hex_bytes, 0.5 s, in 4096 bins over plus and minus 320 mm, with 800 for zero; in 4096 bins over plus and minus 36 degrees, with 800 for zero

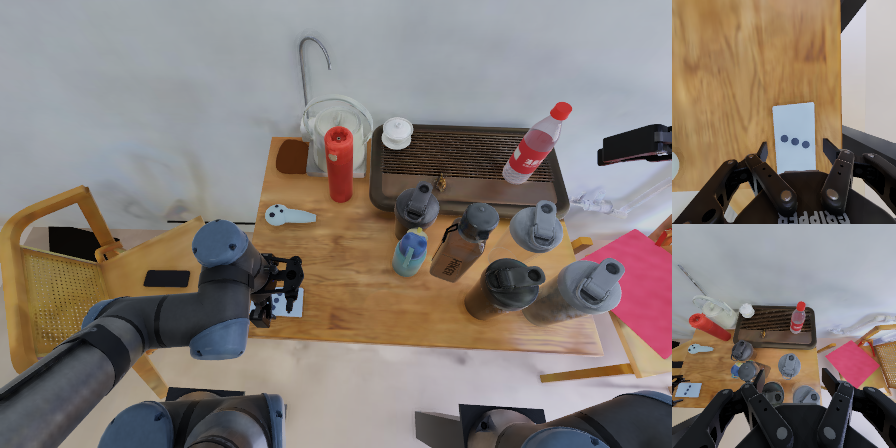R 368 347 271, 3 88 47, 100 -2 -3, 87. L -170 749 202, 7 100 -1, -6 0 -100, 86. Camera 769, -3 88 46, 100 4 0

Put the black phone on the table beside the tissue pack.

8008008008008008000067BA7FE78A800800800000
